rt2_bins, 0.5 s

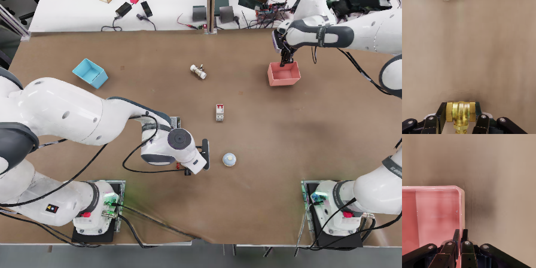R 674 -383 71, -9 -1 -100, 99 5 -9, 3. L 145 113 39, -4 -1 -100, -100 -2 4, 39. Camera -12 36 938, 32 2 -95, 0 -100 -2

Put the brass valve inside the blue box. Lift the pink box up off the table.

0 78 151 169 138 127 116 255 162 163 193 129 124 150 255
